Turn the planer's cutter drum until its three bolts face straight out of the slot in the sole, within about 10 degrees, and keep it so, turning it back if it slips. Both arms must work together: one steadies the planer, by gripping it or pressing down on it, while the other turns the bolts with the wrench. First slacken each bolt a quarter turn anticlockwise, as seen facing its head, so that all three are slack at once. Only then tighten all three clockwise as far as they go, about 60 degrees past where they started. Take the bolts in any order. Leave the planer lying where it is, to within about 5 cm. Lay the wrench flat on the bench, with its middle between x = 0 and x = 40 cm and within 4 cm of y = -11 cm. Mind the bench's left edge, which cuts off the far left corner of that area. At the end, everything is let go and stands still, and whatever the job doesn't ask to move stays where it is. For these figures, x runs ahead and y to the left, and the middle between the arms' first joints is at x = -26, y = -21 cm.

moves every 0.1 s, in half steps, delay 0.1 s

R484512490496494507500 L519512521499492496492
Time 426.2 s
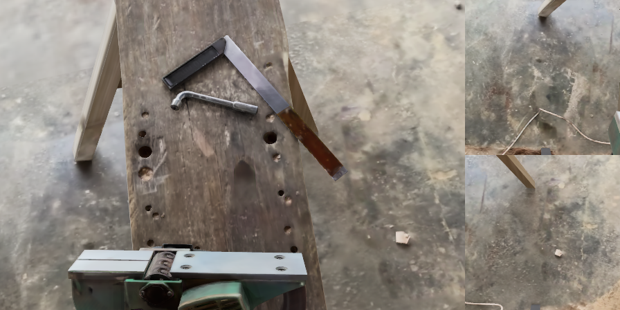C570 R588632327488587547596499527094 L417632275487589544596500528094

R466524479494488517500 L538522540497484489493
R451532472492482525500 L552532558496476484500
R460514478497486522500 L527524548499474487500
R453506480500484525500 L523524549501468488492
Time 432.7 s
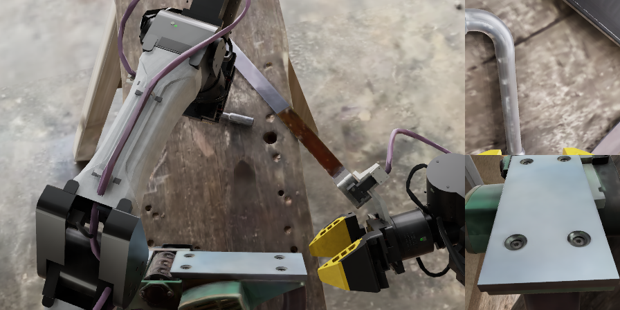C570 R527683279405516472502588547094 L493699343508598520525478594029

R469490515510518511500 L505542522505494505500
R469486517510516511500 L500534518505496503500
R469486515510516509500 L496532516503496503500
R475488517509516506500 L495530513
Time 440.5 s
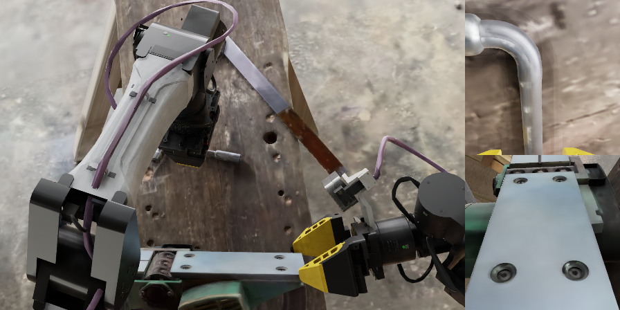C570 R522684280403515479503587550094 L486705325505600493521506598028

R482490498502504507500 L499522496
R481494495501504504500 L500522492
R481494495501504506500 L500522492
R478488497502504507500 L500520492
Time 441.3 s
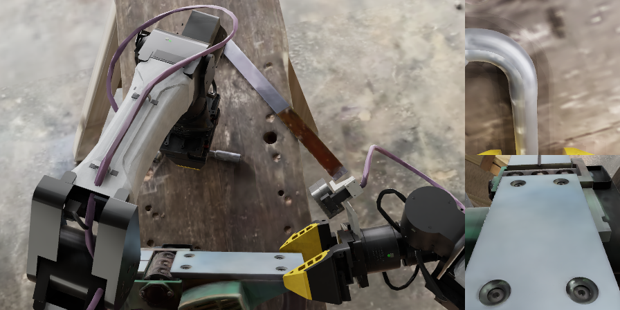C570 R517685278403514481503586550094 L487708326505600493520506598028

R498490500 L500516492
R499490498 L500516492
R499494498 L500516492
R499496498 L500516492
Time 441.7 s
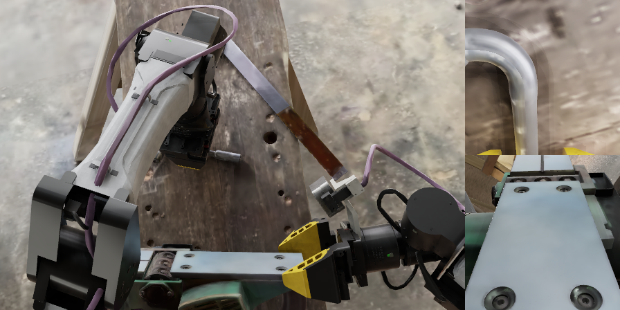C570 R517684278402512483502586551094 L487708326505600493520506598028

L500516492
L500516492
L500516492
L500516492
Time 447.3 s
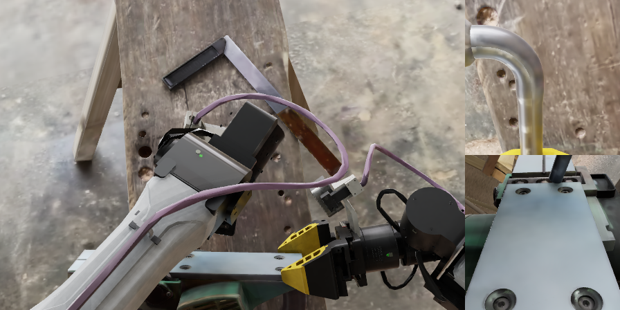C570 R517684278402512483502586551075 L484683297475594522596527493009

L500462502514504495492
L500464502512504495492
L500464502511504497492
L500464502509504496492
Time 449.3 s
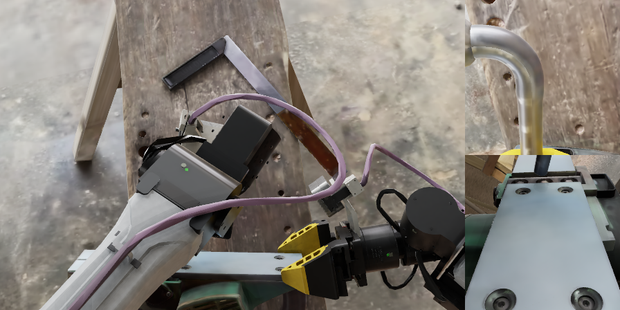C570 R517684278402512483502586551075 L484678297478593529597525492009

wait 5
L501492496511506490492
L504480493519512480492
L503468488526516469492
L504452493528516460492
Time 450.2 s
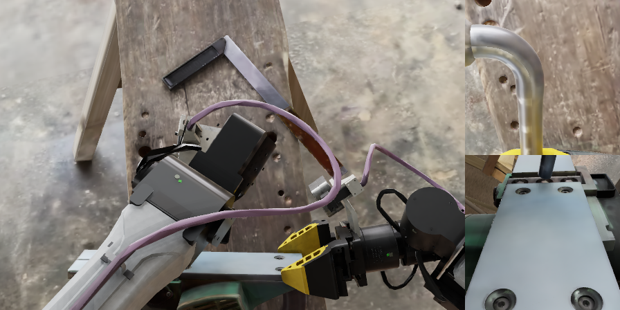C570 R517684278402512482502586551075 L484678296483593533597522490009

L505454505522512452492
L504466509510510449492
L506480510499508446492
L507486504491508444492
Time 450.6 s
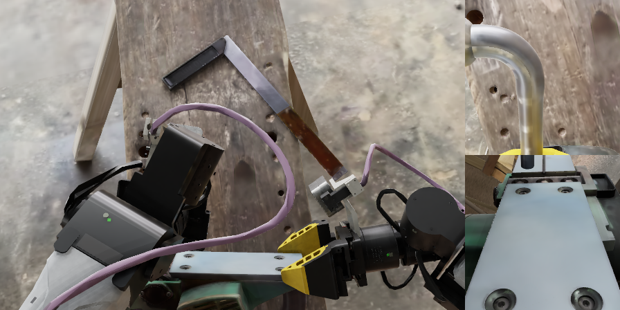C570 R517684278402512482502586551075 L482672296503591541599502489009

L509490496489508446492
L511490490489510446492
L512492484493510455492
L513494482495510462492
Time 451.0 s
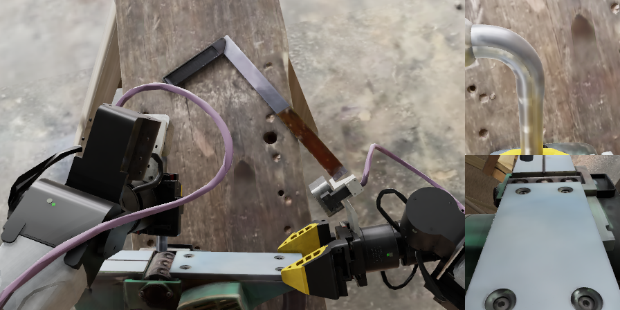C570 R517684278402512482502586551075 L479672297523591535597478492009

L513496482497510468492
L512494486500508475492
L512492493502506482492
L514488495503506486492
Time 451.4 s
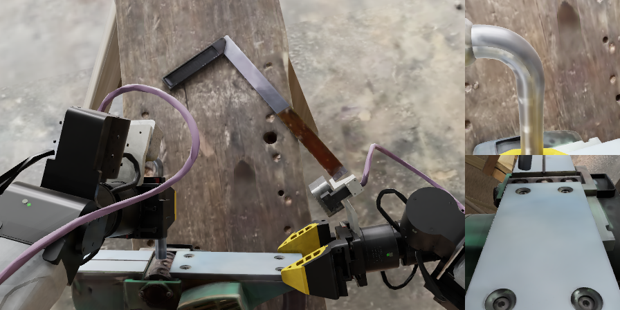C570 R517684278402512482502586551075 L479674295534589531594467492009

L511488497505506489492
L509488496505504489492
L507488498504504491492
L507490498504502493492
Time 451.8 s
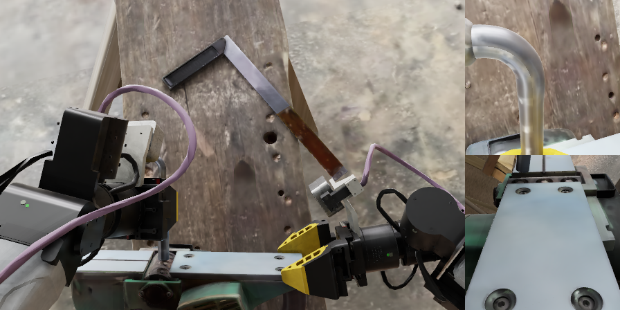C570 R517684278402512482502586551075 L480673294537588530593464491009

L504494499503502495492
hold
hold
hold
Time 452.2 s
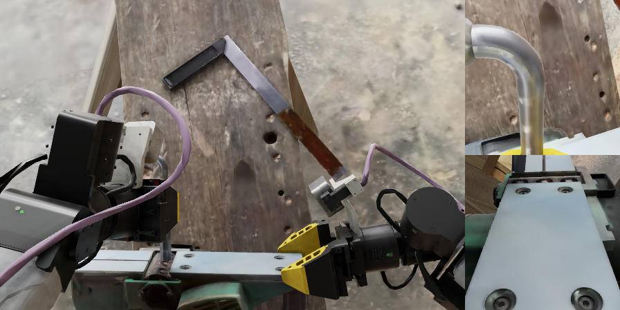C570 R517684278402512482502586551075 L481672294540586531592462489009

hold
hold
L496504493
L494510484
L493512480
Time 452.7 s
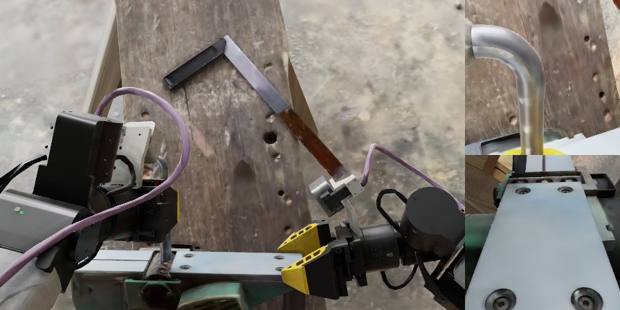C570 R517684278402512482502586551075 L480672293540586532592461489009

L492510482
L495506488
L496506491
L496506491
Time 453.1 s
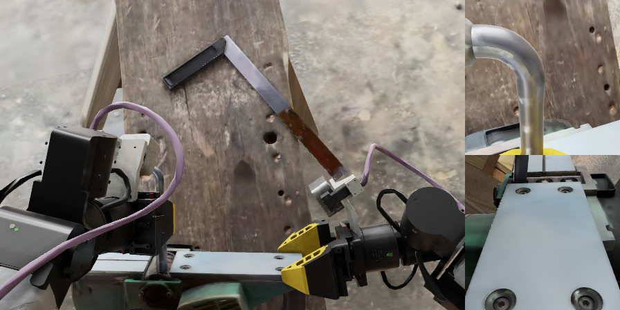C570 R517684278402512482502586551075 L479674291540586532592461489009

L497508489
L495510486495500503492
L496514483491502504492
L494520474486502507492
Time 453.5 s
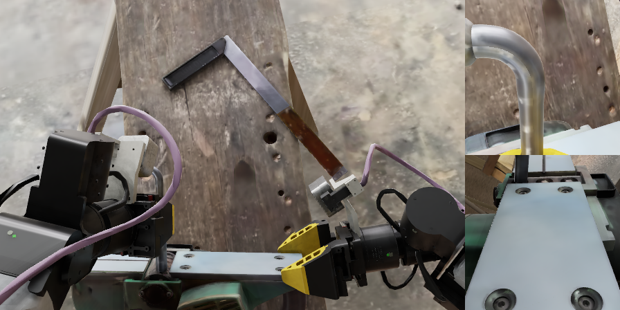C570 R517684278402512482502586551075 L479674291540585534591461488009

L490528465480502507492
L501526455474502504492
L511524445471504499492
L521522439468506494492
L528518435467506490492
L533516434469512492492
L537516435474518496492
L536514437478522499492
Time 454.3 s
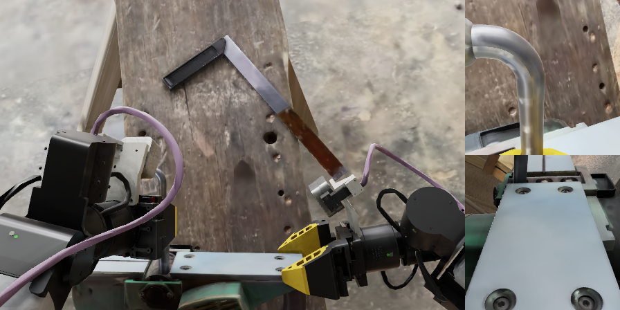C570 R517684278402512482502586551075 L480674290542585533591460487009

L538512439481526502492
L534512438483530504492
L532516436484532508492
L524522434484534517492
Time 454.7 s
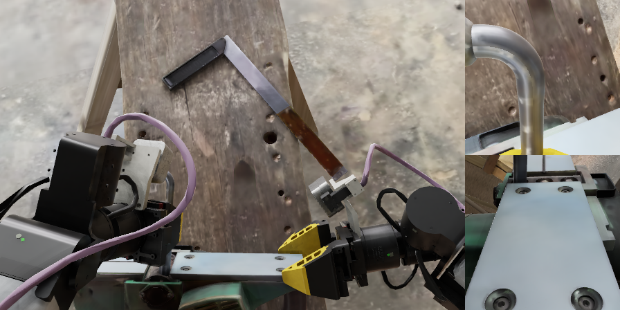C570 R517684278402512482501586551075 L482673289541585532591465477008

L514528433486536523492
L508530436487536528492
L503532437490538531492
L493536443482522522492
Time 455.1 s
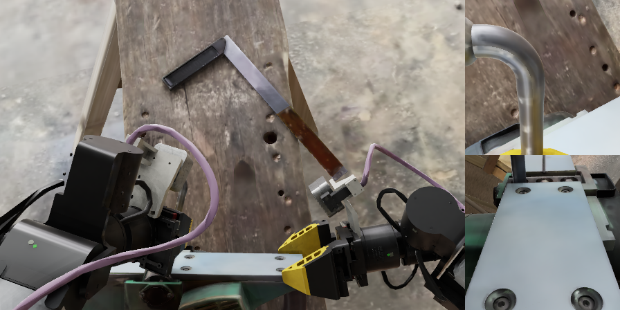C570 R517684278402512482501586551075 L485672288539586534589475462008

L484538447472504514492
L477540453466488506492
L476540455466486506492
L477538459466482504492
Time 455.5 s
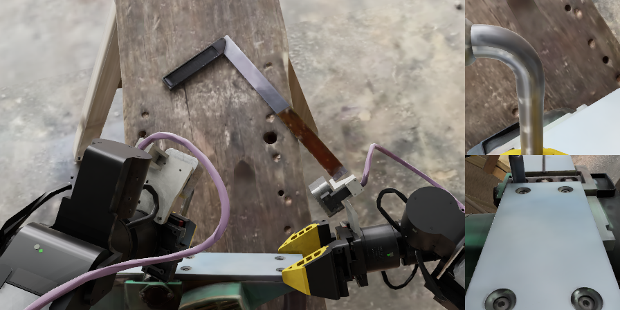C570 R517684278402512482501586551075 L485672288538586533588478457009

L477536461467480502492
L479536462467484502492
L481536460468488504492
L483536459469492507492
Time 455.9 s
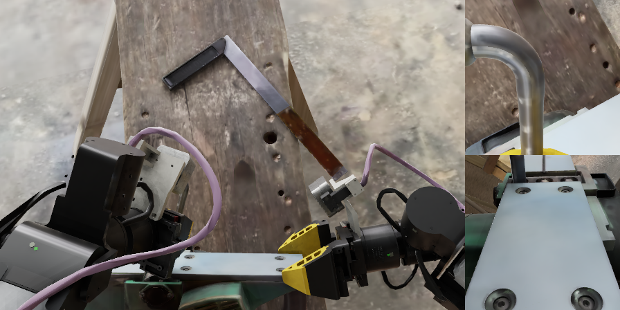C570 R517684278402512482501586551075 L484672288539586533589474462009

L483536459471494507492
L483536459471494507492
L484536457471494507492
L486534457473494510492
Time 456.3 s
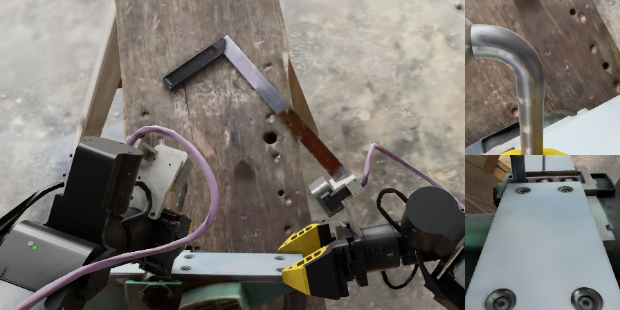C570 R517684278402512482501586551075 L484672288539586533589473464009

L486534457473496510492
L486534457473498510492
L486532457475498508492
L486532457475500508492
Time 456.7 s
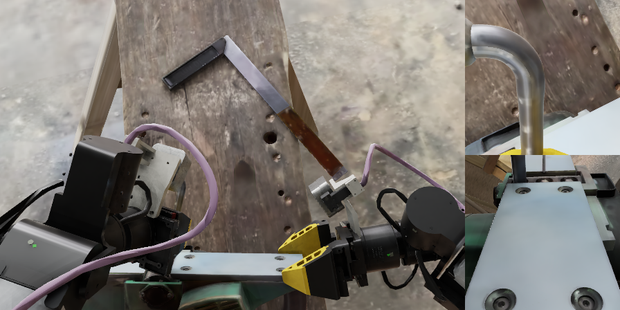C570 R517684278402512482501586551075 L484673288539586533590473465009

L488532458475500508492
L467534459481498518492
L446538460489496528492
L434538465491496535492
L421538470492494541492
L414540475491492545492
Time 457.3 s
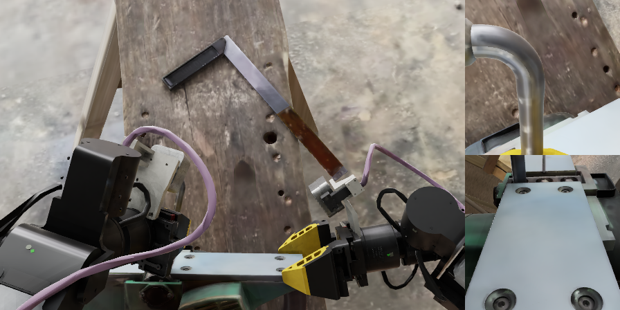C570 R517684278402512482501586551075 L484672288539585535590473465008

L405540477492492550492
L401542474491484545492
L396546470489476538492
L393550465487470536492
L394552462483470535492
L397556456479472534492
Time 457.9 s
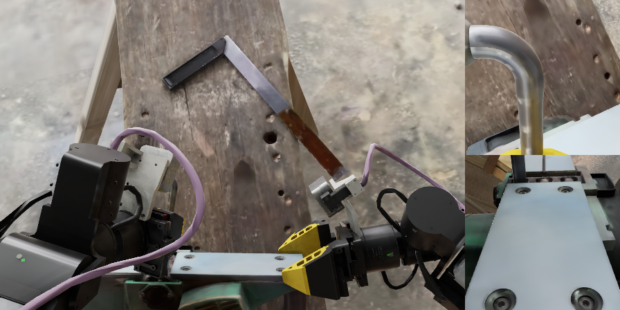C570 R517684278402512482501586551075 L482672288539584538591470471008

L404558456478478538492
L407560452476478537492
L408564448475478535492
L409566445473476535492
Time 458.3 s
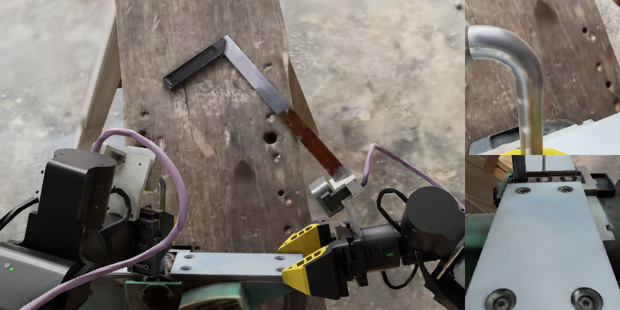C570 R517684278402512482501586551075 L480672289540582541592467478008

L412566446472480536492
L417564445473486541492
L419564445473490541492
L419564445473490541492
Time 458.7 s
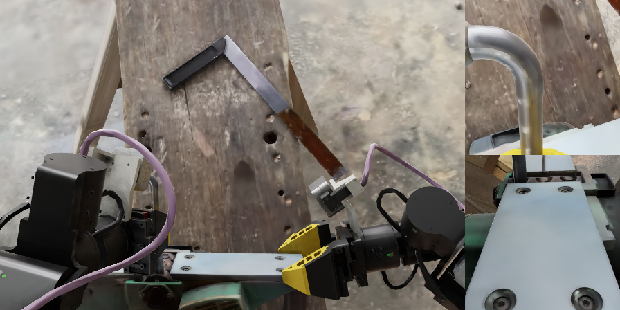C570 R517684278402512482501586551075 L478672289540581543592464483008

L421564445473492543492
L421564445473492543492
L421564445473492543492
L421564445473492543492
L441550455477490535492
L462536464482488531492
L480522472487486526492
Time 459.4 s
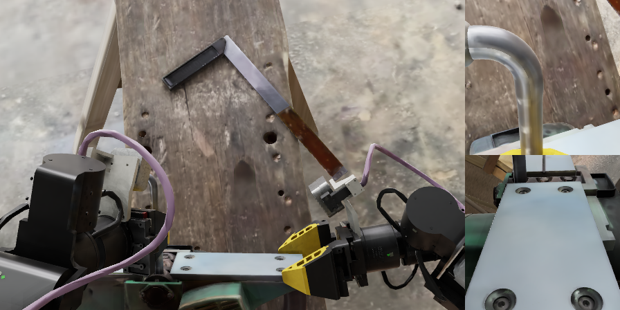C570 R517684278402512482501586551075 L478672289540581543592464484008

L500508482491484518492
L496508483491480529492
L492508484491478537492
L489510485489476543492
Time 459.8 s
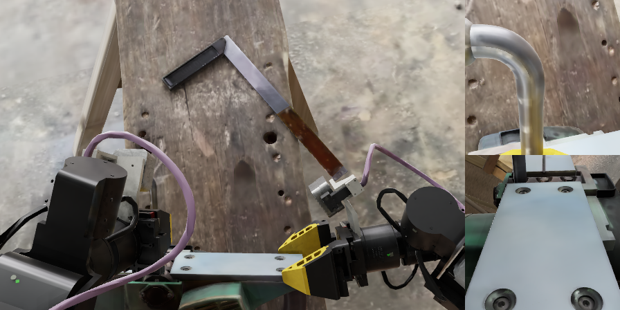C570 R517684278402512482501586551075 L478672289528584546596473491008

L489510485489474545492
L487508485489472545492
L487506485491472545492
L487506485491472543492
